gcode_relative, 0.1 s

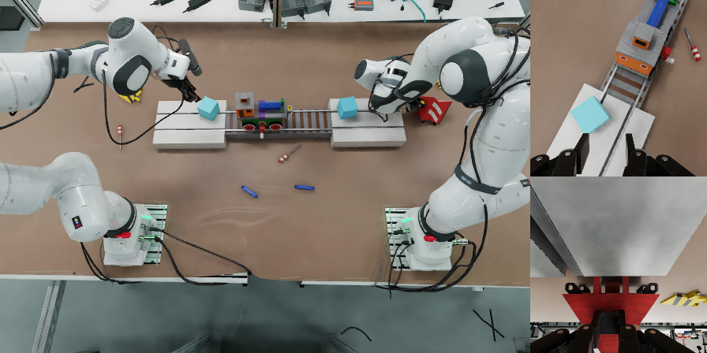R 489 -582 74, -2 -83 -55, 100 -2 0, 21. L 397 280 264, 14 -28 -95, -90 -44 -1, 41. Camera -248 14 1157, 36 2 -93, 1 -100 -2

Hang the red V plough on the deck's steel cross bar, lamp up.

T1 G91 G1 X-0.1 Y0.0 Z4.8 A0.0 B0.0 C0.0 S0.2
T2 G91 G1 X0.0 Y0.0 Z0.0 A0.0 B0.0 C0.0 S41.0
